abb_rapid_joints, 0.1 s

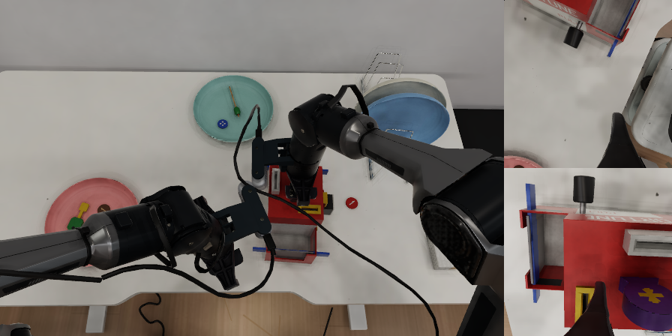R joints 33 113 -75 0 54 -57, 314 -100 154, 0 0 -100, 100 -1 0, 61. L joints -58 92 -54 1 42 9, 176 27 198, 11 -22 -97, -92 -39 -2, 38. Camera -2 1 854, 44 -2 -90, -1 -100 2
T_ROB_R: MoveAbsJ [32.5,112.6,-75.4,-0.3,54.1,-57.0], vmax, fine, tool0;
T_ROB_R: g_MoveTo 60.6;
T_ROB_L: MoveAbsJ [-57.9,92.1,-54.2,1.0,41.6,9.0], vmax, fine, tool0;
T_ROB_L: g_MoveTo 38.1;

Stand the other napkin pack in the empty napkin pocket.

T_ROB_R: MoveAbsJ [32.2,112.3,-76.0,-0.3,55.0,-56.3], vmax, fine, tool0;
T_ROB_R: g_MoveTo 60.9;
T_ROB_L: g_MoveTo 37.1;
